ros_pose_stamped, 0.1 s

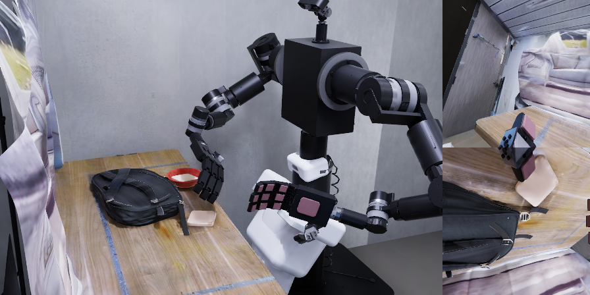R 518 21 109, -30 50 -81, 75 65 12, 114, tips -35 86 166, 59 207 224, 55 234 199, 56 254 168. L 357 487 151, 79 1 -61, -61 -1 -79, 122, tips -34 -91 164, 69 -223 214, 64 -250 188, 62 -267 155. Camera 1022 1682 915, -32 -88 -34, -94 34 0
right_pose: {position: {x: 0.5183, y: 0.0211, z: 0.1087}, orientation: {x: -0.377, y: -0.874, z: -0.178, w: 0.251}}
right_gripper: {position: 0.1144}
right_thumb: {thumb_x: -0.0349, thumb_y: 0.0856, thumb_z: 0.1664}
right_index: {index_x: 0.0585, index_y: 0.2068, index_z: 0.2242}
right_middle: {middle_x: 0.0547, middle_y: 0.2340, middle_z: 0.1994}
right_ring: {ring_x: 0.0557, ring_y: 0.2538, ring_z: 0.1678}
left_pose: {position: {x: 0.3574, y: 0.4866, z: 0.1511}, orientation: {x: -0.638, y: 0.631, z: -0.311, w: 0.313}}
left_gripper: {position: 0.1220}
left_thumb: {thumb_x: -0.0342, thumb_y: -0.0911, thumb_z: 0.1639}
left_index: {index_x: 0.0690, index_y: -0.2232, index_z: 0.2142}
left_middle: {middle_x: 0.0643, middle_y: -0.2497, middle_z: 0.1884}
left_ring: {ring_x: 0.0617, ring_y: -0.2672, ring_z: 0.1552}

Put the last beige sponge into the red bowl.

right_pose: {position: {x: 0.5192, y: 0.0292, z: 0.1117}, orientation: {x: -0.370, y: -0.875, z: -0.180, w: 0.255}}
right_gripper: {position: 0.1141}
right_thumb: {thumb_x: -0.0344, thumb_y: 0.0859, thumb_z: 0.1662}
right_index: {index_x: 0.0587, index_y: 0.2068, index_z: 0.2242}
right_middle: {middle_x: 0.0549, middle_y: 0.2341, middle_z: 0.1994}
right_ring: {ring_x: 0.0558, ring_y: 0.2538, ring_z: 0.1679}
left_thumb: {thumb_x: -0.0343, thumb_y: -0.0911, thumb_z: 0.1639}
left_index: {index_x: 0.0686, index_y: -0.2231, index_z: 0.2142}
left_middle: {middle_x: 0.0639, middle_y: -0.2496, middle_z: 0.1884}
